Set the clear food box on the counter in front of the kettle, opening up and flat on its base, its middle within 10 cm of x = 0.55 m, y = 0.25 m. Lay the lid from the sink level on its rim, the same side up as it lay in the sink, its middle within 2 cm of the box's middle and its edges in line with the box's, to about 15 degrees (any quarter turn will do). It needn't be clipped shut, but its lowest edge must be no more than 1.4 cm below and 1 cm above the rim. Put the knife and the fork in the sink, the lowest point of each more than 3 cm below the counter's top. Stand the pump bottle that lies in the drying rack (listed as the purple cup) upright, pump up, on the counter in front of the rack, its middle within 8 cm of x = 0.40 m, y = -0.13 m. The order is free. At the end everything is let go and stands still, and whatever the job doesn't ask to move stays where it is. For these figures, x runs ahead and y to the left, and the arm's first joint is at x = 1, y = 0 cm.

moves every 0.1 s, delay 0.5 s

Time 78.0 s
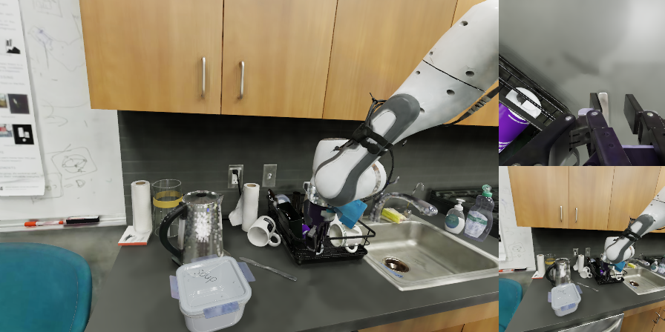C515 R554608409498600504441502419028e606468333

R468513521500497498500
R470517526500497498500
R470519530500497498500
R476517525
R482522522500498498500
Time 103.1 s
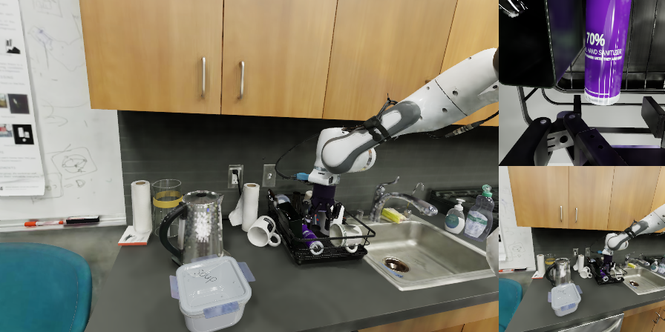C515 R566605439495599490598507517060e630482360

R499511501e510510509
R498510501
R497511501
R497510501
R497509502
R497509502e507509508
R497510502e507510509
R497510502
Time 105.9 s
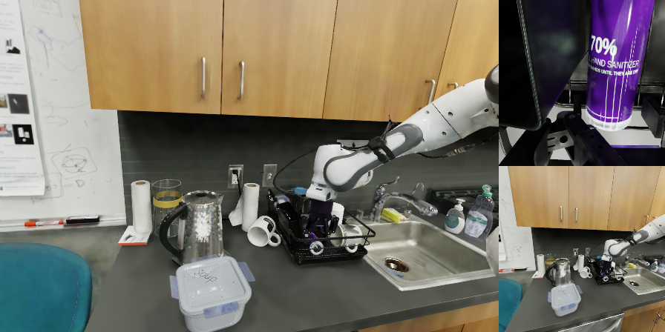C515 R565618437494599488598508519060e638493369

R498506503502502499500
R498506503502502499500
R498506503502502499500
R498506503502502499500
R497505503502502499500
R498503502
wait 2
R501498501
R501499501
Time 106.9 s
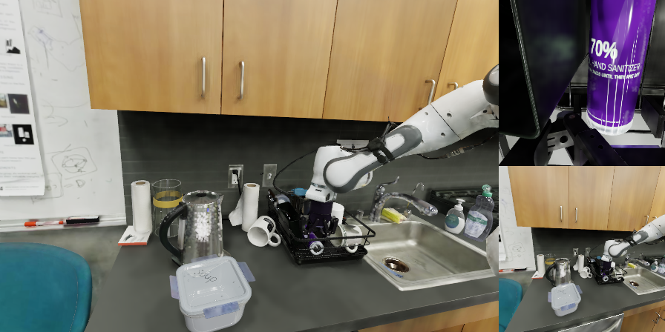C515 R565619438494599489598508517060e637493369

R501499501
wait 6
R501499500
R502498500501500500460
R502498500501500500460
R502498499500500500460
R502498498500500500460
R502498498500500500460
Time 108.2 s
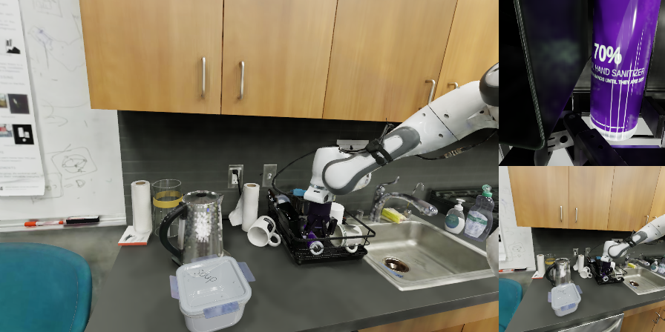C515 R564620438494599490598507516060e636493370

R502498498500500500460
R502498498
R502498498
R502498498
R502498498
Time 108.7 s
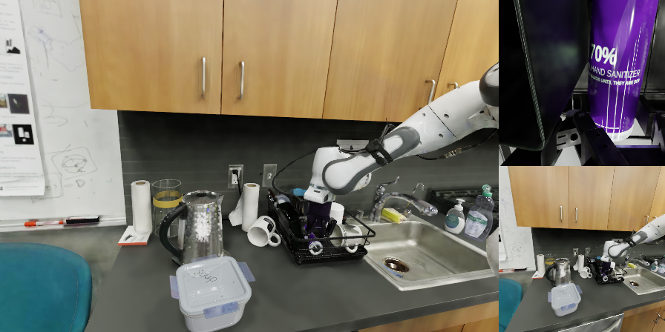C515 R564620439494599490598508516047e636493370

R502498498
R501486499
R500475501
R498454502
R497436502500500499490
R500425502507501495490
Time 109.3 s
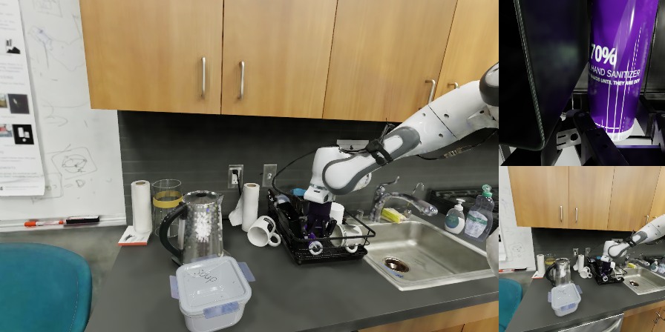C515 R564620439494599490598507516047e636493370

R502422502513503491490
R509430496518504489490
R517440487519506488490
R527461480520508488490
R532479480518508490490
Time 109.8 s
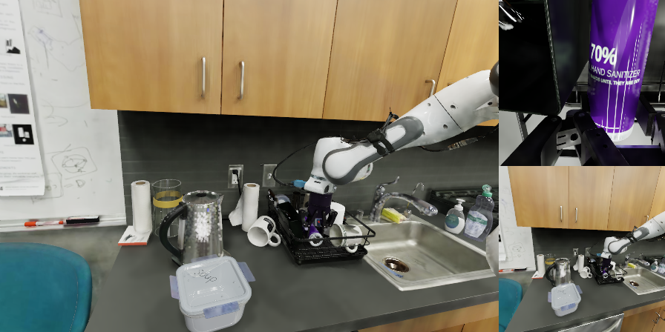C515 R563609440494600492599507515047e636488365

R533495482514507490490e471476446
R534509481516508490490e492487464
R530514482520509493490
R522515482525508496490
R516514482527508500490
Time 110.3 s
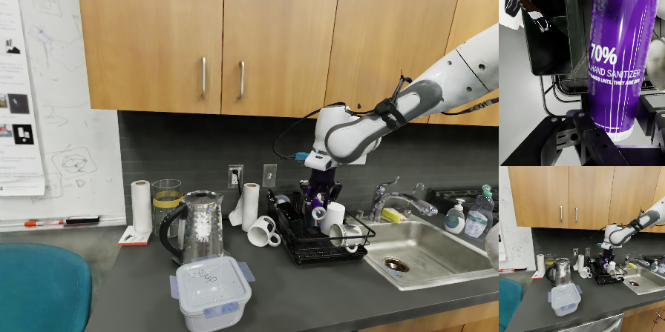C515 R564586439502599514599497511047e628472345

R508512482528508502490
R502509484528508503490
R497506485529507503490
R494504487530507503490
R494501488532507502490
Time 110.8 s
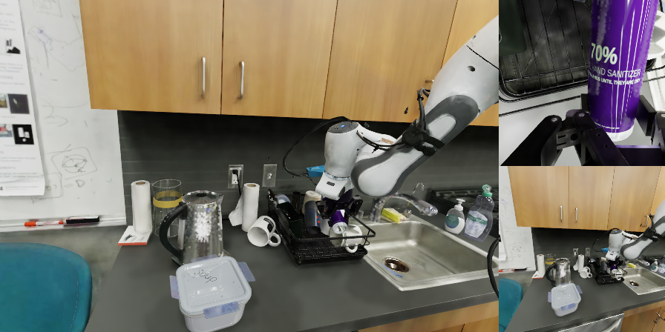C515 R580594429522591534597478498047e620466330

R493499489533507502490
R492497490534506502490
R490497490534505502490
R489500492535503502490
R489503494536502502490
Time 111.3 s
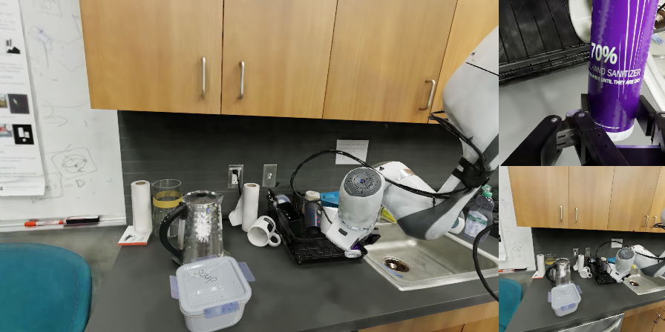C515 R587606415529577557596477482047e617466328

R489508497536500502490
R489513498536500501490e369564459
R483509504528499502490e398556463
R477512509527497502490
R472512513525496502490
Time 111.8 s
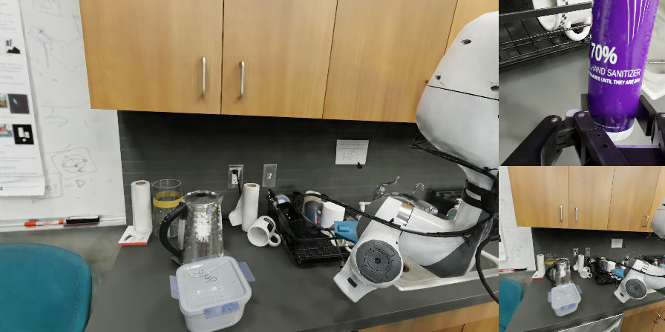C515 R593613403538554575592482466047e599468326

R471514512523497503490
R471513510519497503490
R469512510515496504490e466546472
R468509509511496505490e477534473
R466507508508496506490
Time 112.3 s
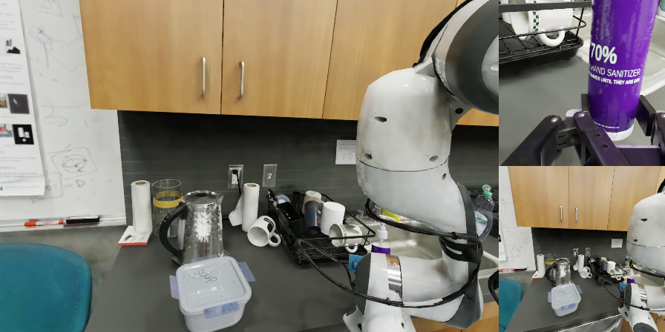C515 R600619397543528586590490458047e564484317

R466508507506496506490
R467507507505497507490
R468508506504498507490e495511483
R468507504504498507490e496510482
R467504504504497507490
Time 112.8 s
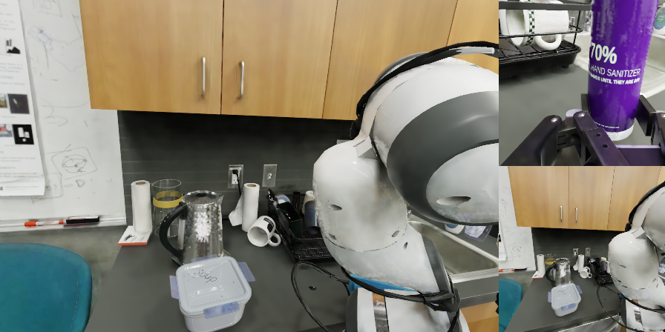C515 R601625398544513589590493457047e547503310

R467501504504496507490
R468499504503497507490
R469498504503497507490
R468497504503498507490
R468497504503498507490
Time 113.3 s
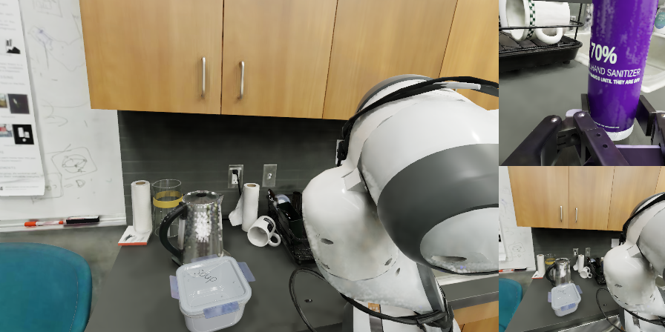C515 R601628398544512589590494457047e543510306

R468497504503498507490
R468497504503497507490
R468497503503497507490
R472497502502498506490
R477497501502498505490
R480496501502499505490
R480496501502499504490
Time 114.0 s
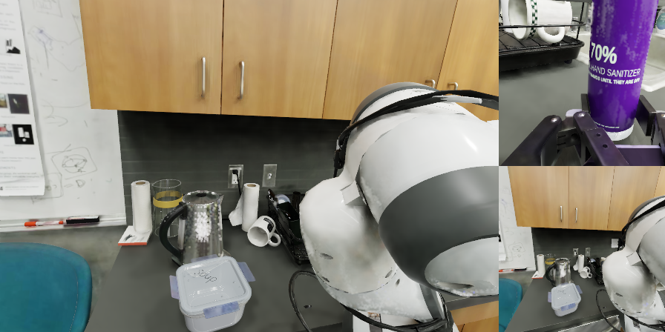C515 R600629399543511590590494458047e542512304

R480496501502499504490
R480496501501498504490
R480496501501498504490
R480496501501498504490
R480496501501498504490
R480496501501498504490
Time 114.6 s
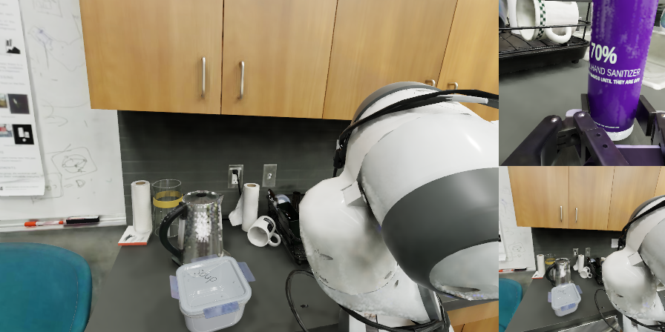C515 R598629399542511590591496458047e543512304

R480496501501498504490
R482496501501498504490
R487496500501499503490
R493496499
R497497499
R499497500
R499497500
R499497500
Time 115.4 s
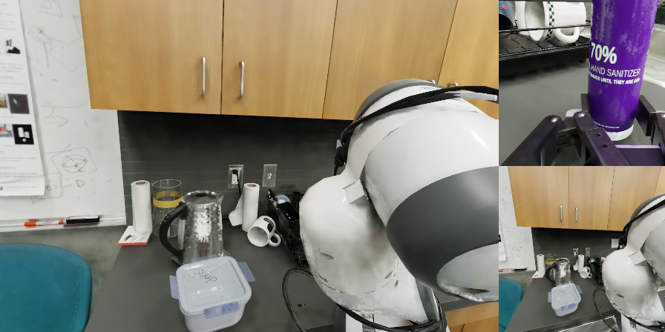C515 R594629399540511591591499460047e543512303

R499497500501500501528
R499497499501500501528
R499496499501500500528
R498497497500500500521
R497489492500501500512e508488488
R495481487e514477484
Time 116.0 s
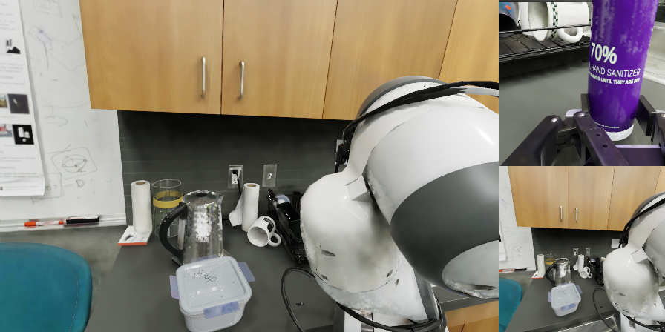C515 R593629399540512591592499460047e543511303

R494473483
R493470479
R494468478
R496467479497501500500
R497467479496501500500
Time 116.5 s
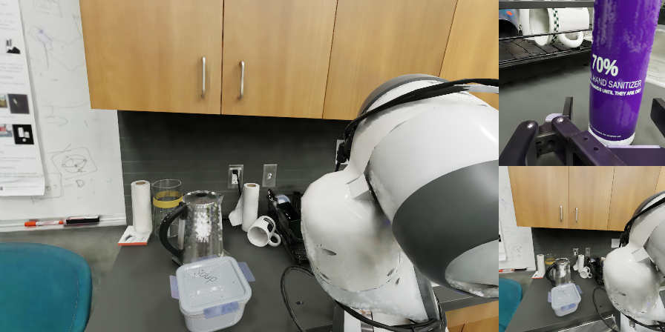C515 R593627400540510591591501460075e544509302

R497467479496501500500
R499477483496501500500e534461502
R500486487497501500500e524474502
R501494491497501499500
R502497495
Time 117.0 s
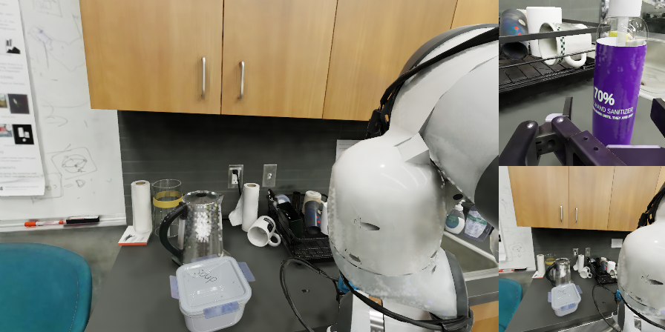C515 R589617395539508592592502461075e551499296

R501499498
R501499499
R500499499
hold
hold
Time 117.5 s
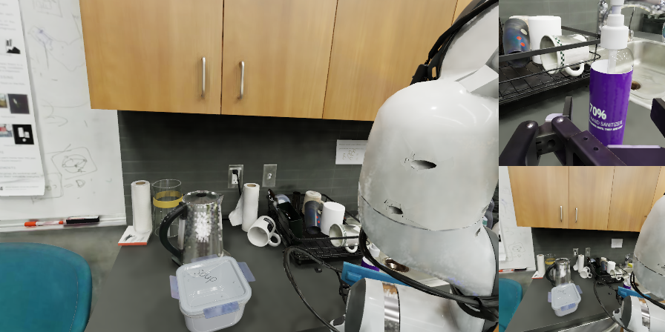C515 R589610391539511591592502460075e560488296

hold
hold
hold
hold
hold
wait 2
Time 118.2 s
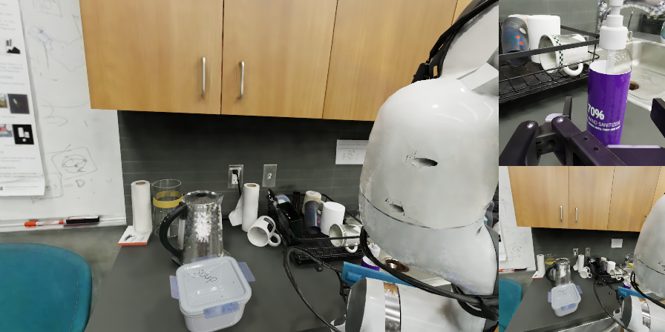C515 R589610391540511591592501460075e560488297

hold
hold
hold
hold
hold
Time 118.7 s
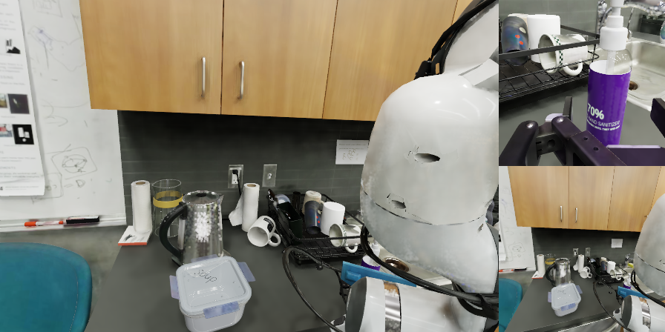C515 R589609390540511591592500460075e561487297

hold
hold
hold
hold
hold
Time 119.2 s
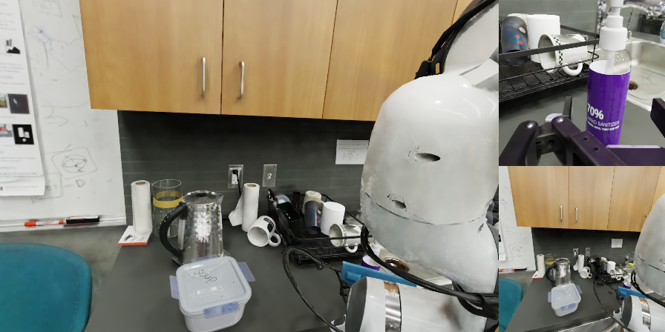C515 R589609390540511591592500460075e561487297

hold
hold
hold
hold
hold
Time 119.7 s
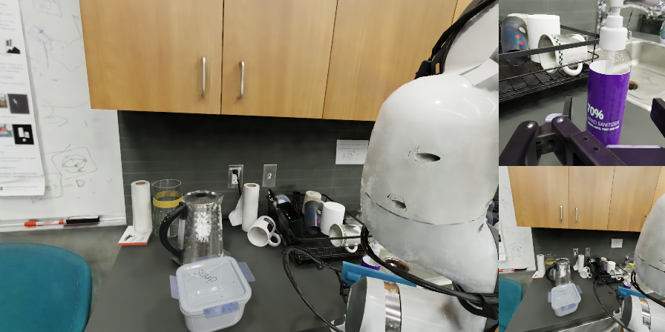C515 R589609390540511591592500460075e561487297

done
